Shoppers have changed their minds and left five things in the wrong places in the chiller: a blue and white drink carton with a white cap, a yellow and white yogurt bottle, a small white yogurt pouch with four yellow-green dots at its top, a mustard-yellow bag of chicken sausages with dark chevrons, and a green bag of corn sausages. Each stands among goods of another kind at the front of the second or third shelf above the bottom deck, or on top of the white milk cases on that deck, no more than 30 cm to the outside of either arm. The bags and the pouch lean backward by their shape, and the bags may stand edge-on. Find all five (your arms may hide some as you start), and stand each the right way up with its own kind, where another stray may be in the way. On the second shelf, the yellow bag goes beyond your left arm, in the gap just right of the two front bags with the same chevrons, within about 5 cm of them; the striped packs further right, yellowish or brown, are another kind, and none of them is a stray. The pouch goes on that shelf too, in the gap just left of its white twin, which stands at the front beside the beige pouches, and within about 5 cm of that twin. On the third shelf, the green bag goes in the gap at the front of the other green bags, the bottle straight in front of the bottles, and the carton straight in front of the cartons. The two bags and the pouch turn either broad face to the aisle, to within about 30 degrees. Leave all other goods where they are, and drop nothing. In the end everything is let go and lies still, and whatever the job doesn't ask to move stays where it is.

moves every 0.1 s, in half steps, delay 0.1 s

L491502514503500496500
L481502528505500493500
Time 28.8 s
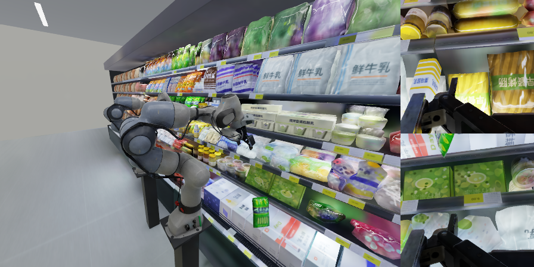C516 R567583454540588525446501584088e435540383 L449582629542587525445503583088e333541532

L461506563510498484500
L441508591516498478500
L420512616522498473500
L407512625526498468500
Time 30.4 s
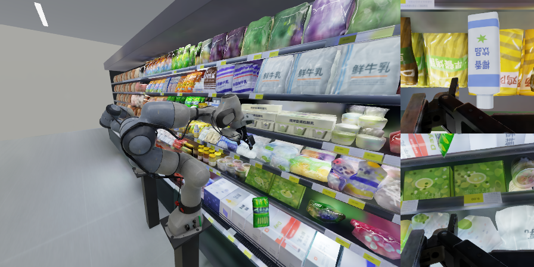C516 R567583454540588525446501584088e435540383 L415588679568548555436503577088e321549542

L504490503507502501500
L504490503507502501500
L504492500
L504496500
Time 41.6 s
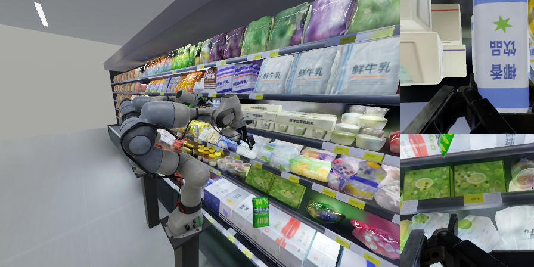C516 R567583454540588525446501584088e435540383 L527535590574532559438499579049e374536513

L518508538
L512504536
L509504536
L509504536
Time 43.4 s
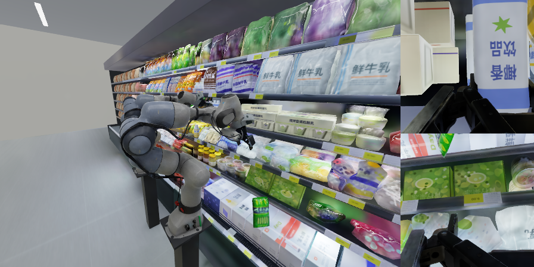C516 R567583454540588525446501584088e435540383 L529535596574533558439499579049e377532517

L503502496
L503502496
L502502499499500498518
L500500500499500498518
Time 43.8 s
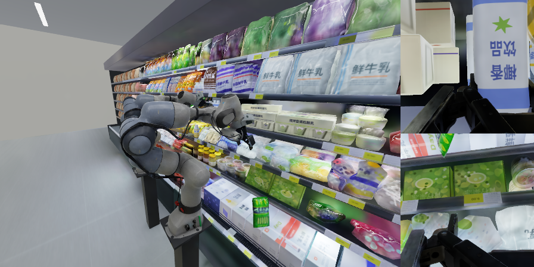C516 R567583454540588525446501584088e435540383 L529536595574533558439499579049e377532517

L500500500499500498518
L501500502502500499513
L499498507
L498496510
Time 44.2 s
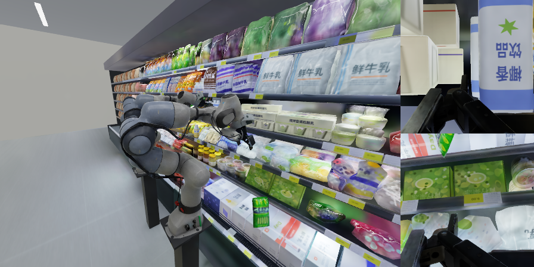C516 R567583454540588525446501584088e435540383 L529536594575533557439501579067e376532517

L497496513
L497496513
L498496510
L497496508
L499496503
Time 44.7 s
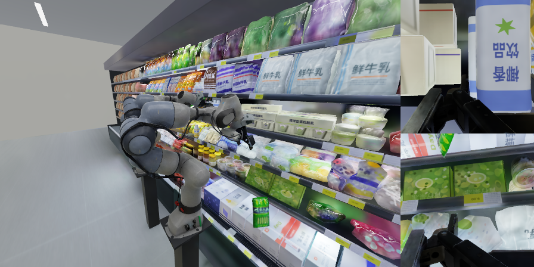C516 R567583454540588525446501584088e435540383 L529536595574533558438501579067e376532517

hold
hold
hold
hold
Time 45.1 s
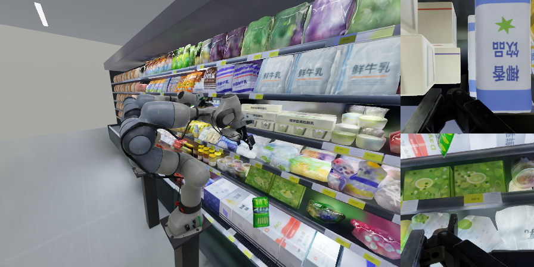C516 R567583454540588525446501584088e435540383 L529536595575533558439500579067e377532517

hold
hold
L489498497
L482496491
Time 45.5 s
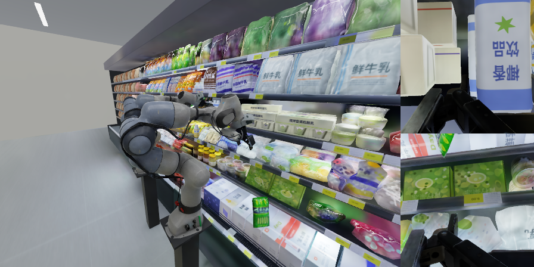C516 R567583454540588525446501584088e435540383 L529536595575532558439500579067e377532517

L474494484500500500500
L467494479
L458496475498502501500
L452498473
L447500471496504502500
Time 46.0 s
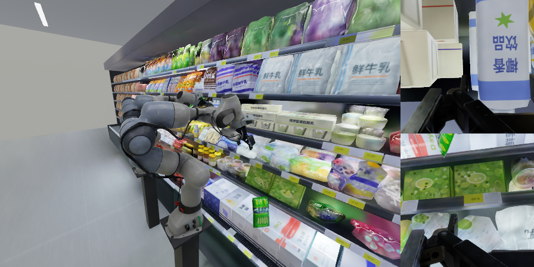C516 R567583454540588525446501584088e435540383 L527534593576531558440499580067e374533516

L444500470
L442500471500508504500
L441498472502512508500
L447500480508516512500
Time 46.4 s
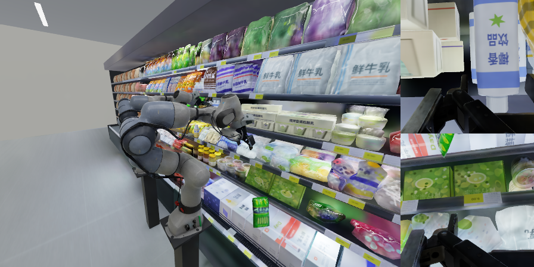C516 R567583454540588525446501584088e435540383 L521532589577530556442497581067e367535516

L456504489512518514500
L464508496521522518500
L469510500530526523500
L470512500538530525500
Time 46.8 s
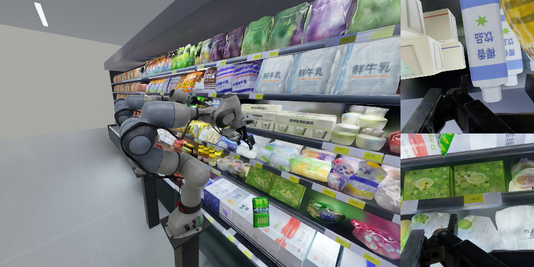C516 R567583454540588525446501584088e435540383 L516530588580530552450485585067e359534519

L473514496542534528500
L475518495545536531500
L477518494551538532500
L477520494554538535500
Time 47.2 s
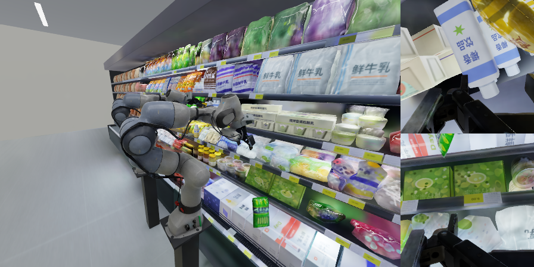C516 R567583454540588525446501584088e435540383 L510529589583529548466458584067e351533526

L477522494558540538500
L477522494558538538500
L478520496557534536500
L479522495553532533500
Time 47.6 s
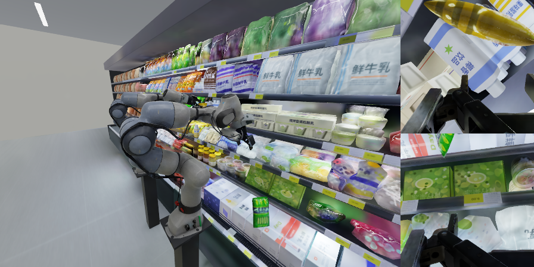C516 R567583454540588525446501584088e435540383 L506529590586529543490429569067e344532535

L478522496553528533500
L476520497553526533500
L472520499553526533500
L469518500554526535500
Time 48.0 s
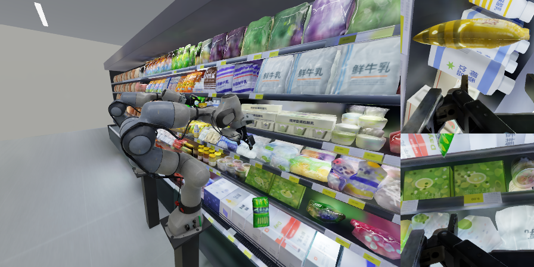C516 R567583454540588525446501584088e435540383 L503530591587530539513410541067e338532543

L466518500557526536500
L464520501563528539500
L464520501567532542500
L461520502578536545500
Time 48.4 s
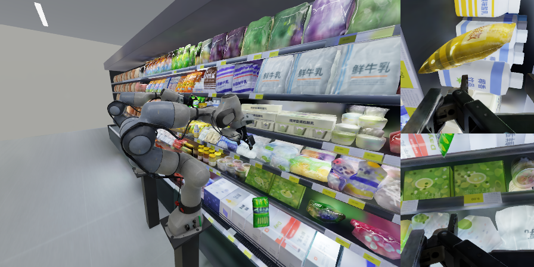C516 R567583454540588525446501584088e435540383 L499531592586533539533406506067e333533551

L459520503587540550500
L461520502591544550500
L462520500593544549500
L468520499583540543500
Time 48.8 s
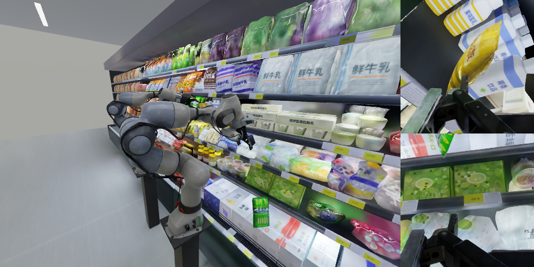C516 R567583454540588525446501584088e435540383 L494531594586535538550425456067e328536560

L471520497574536538500
L478520496556528530500
L483518493541522524500
L489518492523514515500
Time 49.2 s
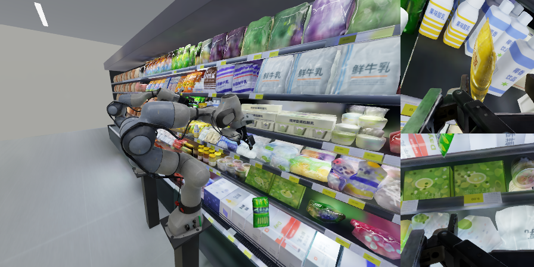C516 R567583454540588525446501584088e435540383 L491531595586535537551451429067e324539567

L494516492513508511500
L495516494506504508500
L496516493503504505500
L496516493501502506500
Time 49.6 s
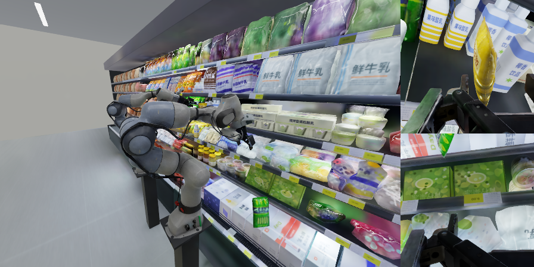C516 R567583454540588525446501584088e435540383 L490532595586535537550459424067e323540570

L496516493
L496512493
L497506495
L496504497
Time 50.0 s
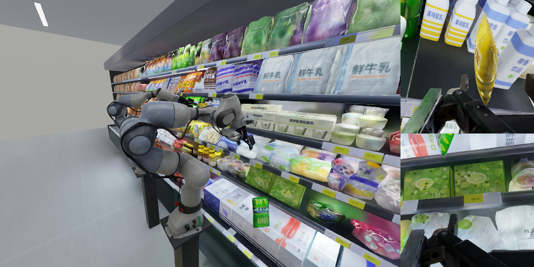C516 R567583454540588525446501584088e435540383 L490533594585537537550460423067e323540571

hold
hold
hold
hold
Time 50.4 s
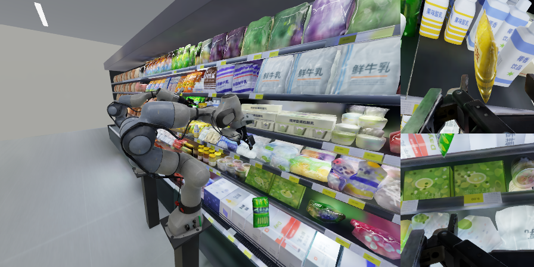C516 R567583454540588525446501584088e435540383 L490534594585537536550460423067e322541572

hold
L516506510501500497500
L532512517
L551520525
L570526531498502496500
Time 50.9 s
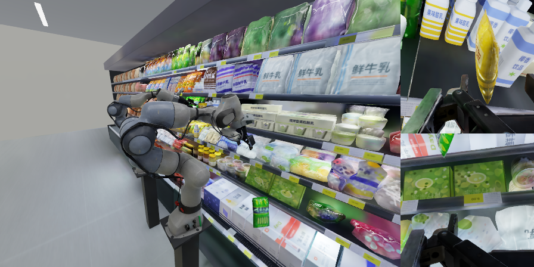C516 R567583454540588525446501584088e435540383 L490534595586537536549461422067e323540572

L586530536
L596530538
L596524538
L596514538
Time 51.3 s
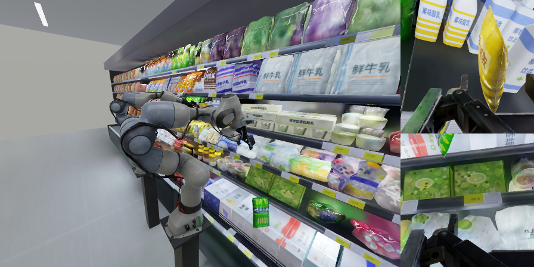C516 R567583454540588525446501584088e435540383 L498539599587536535548461421067e329534570

L583506534496496497500
L572500530498496496500
L554496522497496495500
L541492515495496496500
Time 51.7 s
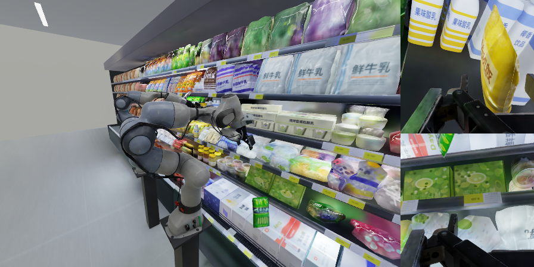C516 R567583454540588525446501584088e435540383 L506542603586536535548462421067e339527568

L530490509495496496500
L525490505495496496500
L524490503495498496500
L522492504495498496500
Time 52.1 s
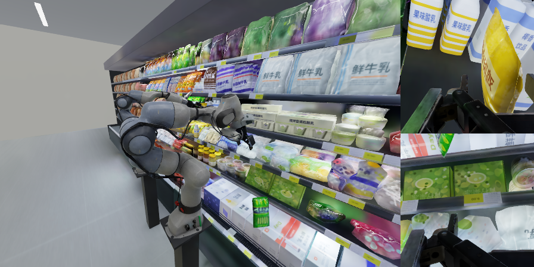C516 R567583454540588525446501584088e435540383 L507542603586536535548462421067e341525567

L522494504496498497460
L519498506497498499460
L513500504500498500460
L507500501500500500460
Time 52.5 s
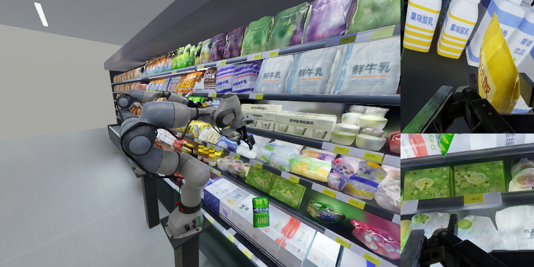C516 R567583454540588525446501584088e435540383 L510541604587535536548460422044e344524566

L500498500500500500463
L496498500500500500469
L495498498500500500469
L495498498500500500469
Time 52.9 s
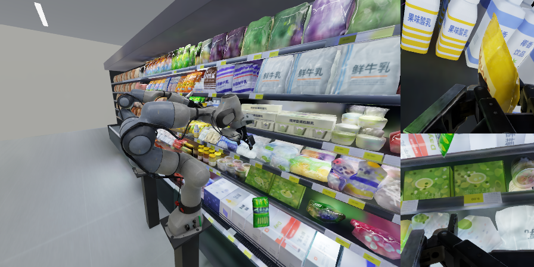C516 R567583454540588525446501584088e435540383 L511541604586535536549460422031e345523566

L495498498
L495498498
L495498498
L495498498
L495486498
L495476498
L495464498
L495452498
L495454498
L493460499
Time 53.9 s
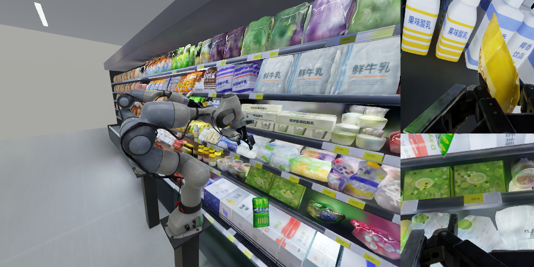C516 R567583454540588525446501584088e435540383 L511539604586536537550460423031e345523567

L494472501
L494478501
L494482501
L495482498
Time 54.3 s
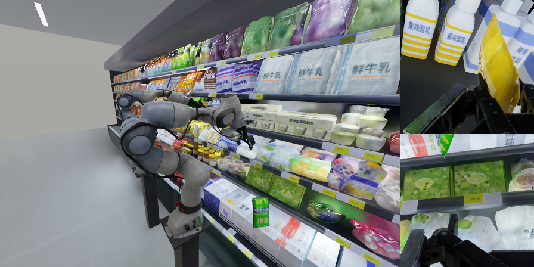C516 R567583454540588525446501584088e435540383 L511537604586536537550459423031e344524568

L495482498
L495486498
L497492499
hold
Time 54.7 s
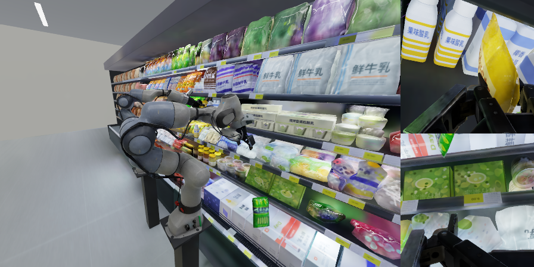C516 R567583454540588525446501584088e435540383 L510535604586535536549460422031e343524569

hold
L502504499
L502504499
L502504499
L502504499
L502504499
L502504499
L502504499
L502504499
L494504497
L483502493501498502490
L471500492502496504490
L459496490503494505490
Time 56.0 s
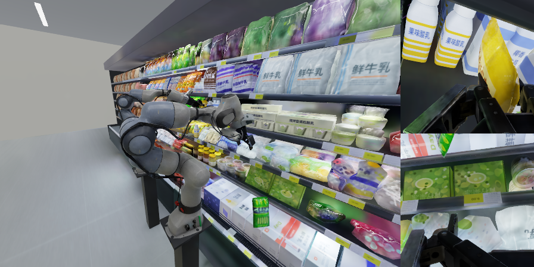C516 R567583454540588525446501584088e435540383 L510535604586536536549460423031e342525569

L437488492504492507490
L421484496506488511490
L398480503507482514490
L381476510509478518490
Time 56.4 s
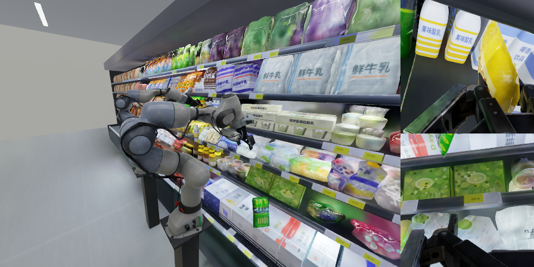C516 R567583454540588525446501584088e435540383 L502534604581541543557465425031e336529569

L369474516508474520490
L364472521507470523490
L373470525505470522490
L386468528504470521490
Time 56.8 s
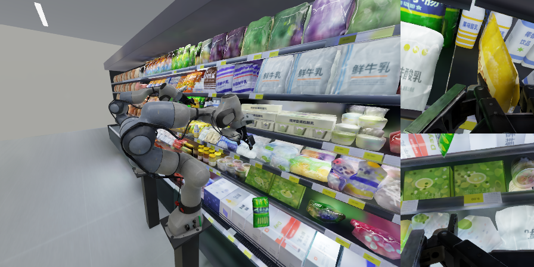C516 R567583454540588525446501584088e435540383 L483532607567550554571476434031e327536567

L390468530503468519490
L390470535501464520490
L395480532499462512490
L403486526498460505490
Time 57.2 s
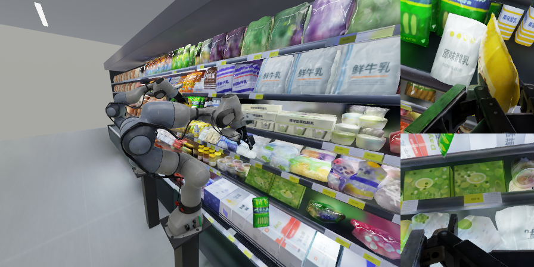C516 R567583454540588525446501584088e435540383 L469530610554557562581483444031e323540565

L417510523498458492490
L426532523497454481490
L429558537499450476490
L424582553500450478490
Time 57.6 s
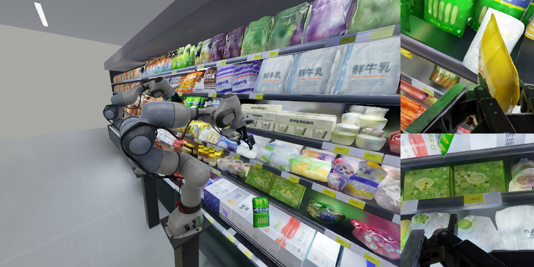C516 R567583454540588525446501584088e435540383 L457533613541559569591480463030e321544556

L417590575502450483490
L411588589505452488490
L411578598510454493490
L414570603511456494490
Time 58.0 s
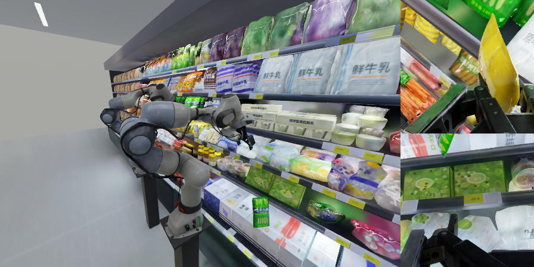C516 R567583454540588525446501584088e435540383 L447547621529561574596476483030e319549549

L420570607512460496490
L427570608512464498490
L436574607513466500490
L443578606513470500490
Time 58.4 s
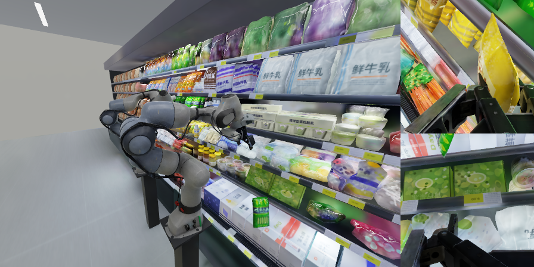C516 R567583454540588525446501584088e435540383 L436560635513561578598479501030e320551542

L453582605516472501490
L461584608516472501490
L468584609518472500490
L472582611520474499490e586414492
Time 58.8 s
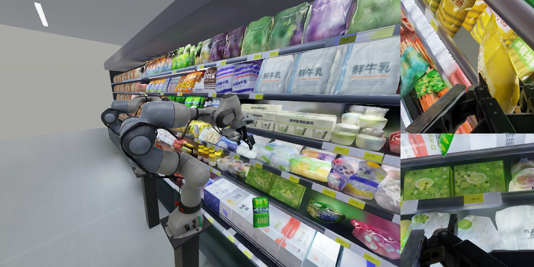C516 R567583454540588525446501584088e435540383 L428573649501558581597480513030e324548537

L476570609523474497490e593408501
L476560607522476495490
L480546600524478490490
L479534599525478487490
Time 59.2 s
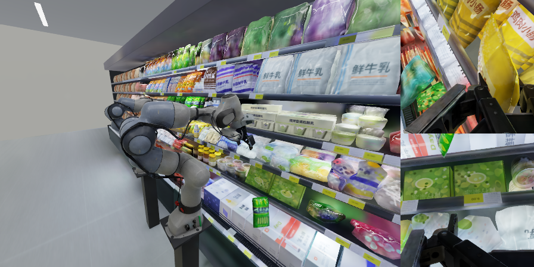C516 R567583454540588525446501584088e435540383 L424585663491551586594477523030e334538537

L483522594524480485490
L487512592524482485490
L500502590522486486490
L509500588520488487490
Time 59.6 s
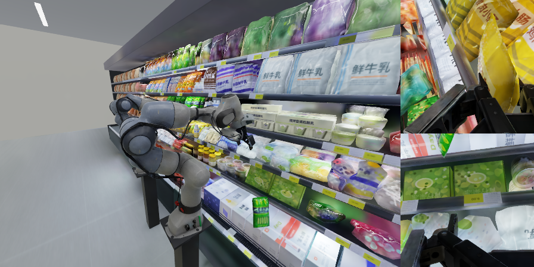C516 R567583454540588525446501584088e435540383 L420591675484542589589467531030e347527542

L521502579517492489490
L527504574514494493490
L527512560511498494490
L526520550509500495490
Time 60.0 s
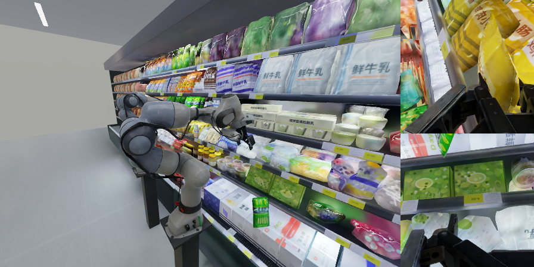C516 R567583454540588525446501584088e435540383 L422593684481538591586462534030e356521550

L519524537507500496490
L516526527507502496490
L514516522507502496490
L511504517507504496490
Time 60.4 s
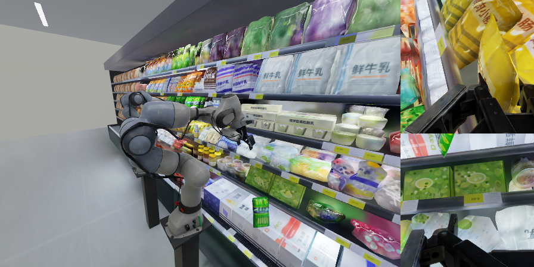C516 R567583454540588525446501584088e435540383 L423597686481538591586462534030e361518555

L507498514505502497490
L506498512505502497490
L506498512505502497490
L506498512505502497490
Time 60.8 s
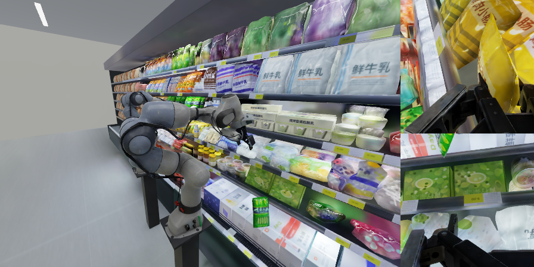C516 R567583454540588525446501584088e435540383 L424597687481537591586461534030e362518556

L506498511
L505498509
L503498505
L502498504
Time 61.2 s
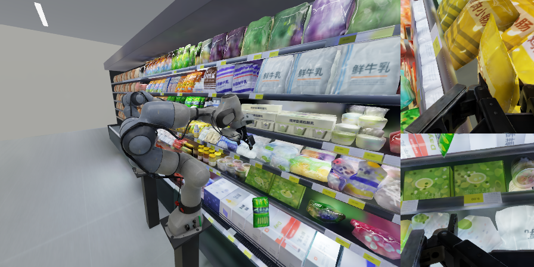C516 R567583454540588525446501584088e435540383 L424597688482535592586460533030e363517557

hold
hold
hold
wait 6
L499498498500502500540
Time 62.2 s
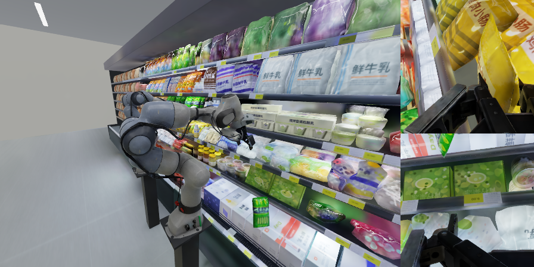C516 R567583454540588525446501584088e435540383 L425597689482535592586460533030e364517557

L500500500500502500540
L499500498500500500540
L498504496500500500540
L496510493498500501538
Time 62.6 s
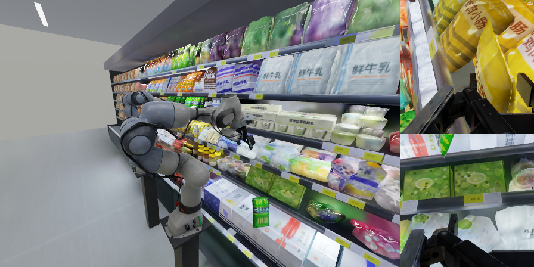C516 R567583454540588525446501584088e435540383 L425596689483534592586459531062e364517557

L496512493498500501526
L496512493498500501514
L496512493
L496510493
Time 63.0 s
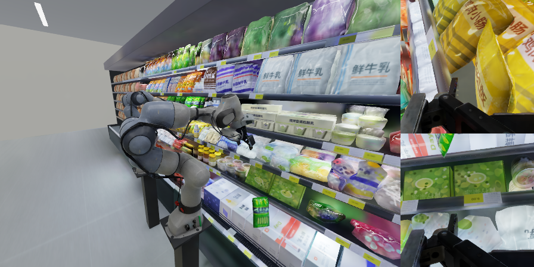C516 R567583454540588525446501584088e435540383 L425596689482535592586460531088e364517557

L497506495
L498502496
hold
hold
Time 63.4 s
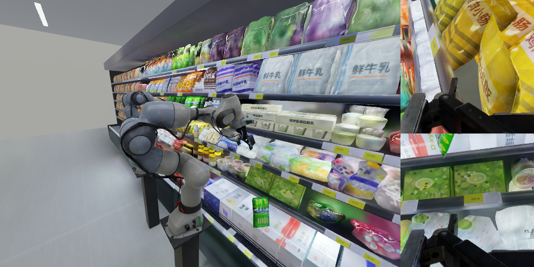C516 R567583454540588525446501584088e435540383 L425598689482535592586460532088e363517556

hold
L503496487
L506496477
L511496456501498497500
L515494438
L531494412506494481500
L541496393509492466500
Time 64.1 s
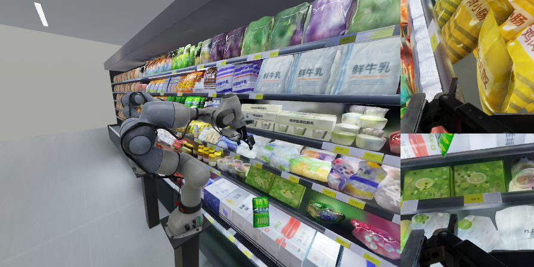C516 R567583454540588525446501584088e435540383 L427598684484535592585458531088e361518555

L560500381517484442500
L569504376521478424500
L578504381519476411500
L582504388517478406500
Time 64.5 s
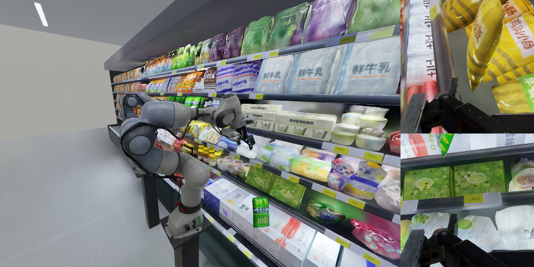C516 R567583454540588525446501584088e435540383 L439598665489531594561427531088e356520551

L580500398508482403500
L576496404503484402500
L573490406492488403500
L571482407488492403500
